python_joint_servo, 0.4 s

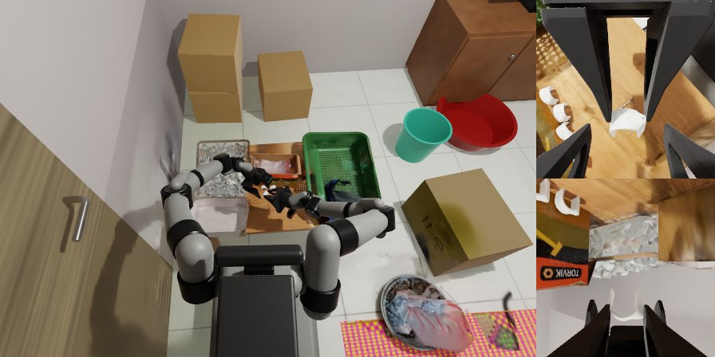R joints -49 46 -90 -94 -128 13 -1, 418 -27 135, 51 71 -49, -81 58 0, 26. L joints -59 19 -76 -59 13 -18 -66, 434 -6 136, -34 -47 -82, -81 59 0, 58. Camera -177 -12 1292, 50 -1 -86, -2 -100 0
right.servo_j([-0.864, 0.797, -1.564, -1.634, -2.236, 0.220, -0.018])
right.gripper.move(0.026)
left.servo_j([-1.029, 0.335, -1.332, -1.025, 0.229, -0.319, -1.158])
left.gripper.move(0.058)

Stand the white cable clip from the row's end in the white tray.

right.servo_j([-0.871, 0.794, -1.584, -1.633, -2.235, 0.232, -0.031])
right.gripper.move(0.024)
left.servo_j([-1.034, 0.341, -1.333, -1.026, 0.231, -0.316, -1.162])
